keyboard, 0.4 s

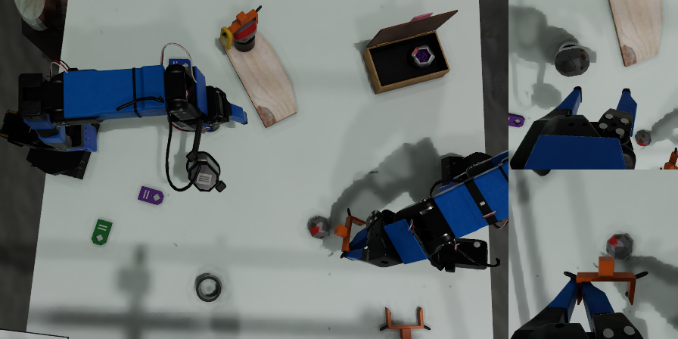R 152 640 -5, -41 88 -22, 23 34 91, 4. L -52 624 175, 19 98 1, 97 -19 14, 47. Camera 722, 0 99 16, 100 0 0

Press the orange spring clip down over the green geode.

R> a37 r4 w46 i7 q2 j9 x4 L> d15 r10 s16 i1 e5 l10
